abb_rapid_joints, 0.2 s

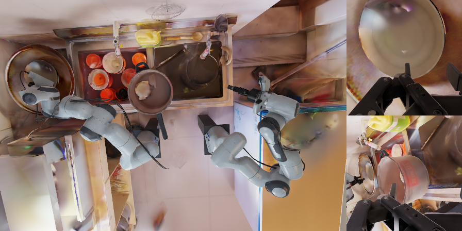R joints 45 -82 -61 -152 -20 119 -147, 376 -283 386, 32 71 -63, -23 -59 -78, 88. L joints 25 56 40 -82 -48 146 -64, 452 941 101, 18 33 -93, -57 -73 -37, 55. Camera 453 31 1525, -18 1 -98, -7 -100 0
T_ROB_R: MoveAbsJ [45.0,-81.6,-60.8,-152.0,-20.4,119.2,-147.5], vmax, fine, tool0;
T_ROB_R: g_MoveTo 87.6;
T_ROB_L: MoveAbsJ [24.8,55.8,39.8,-82.3,-48.2,145.9,-63.6], vmax, fine, tool0;
T_ROB_L: g_MoveTo 55.0;

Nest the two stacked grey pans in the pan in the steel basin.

T_ROB_L: MoveAbsJ [19.8,45.0,39.7,-100.0,-50.0,151.4,-57.9], vmax, fine, tool0;
T_ROB_L: g_MoveTo 86.8;
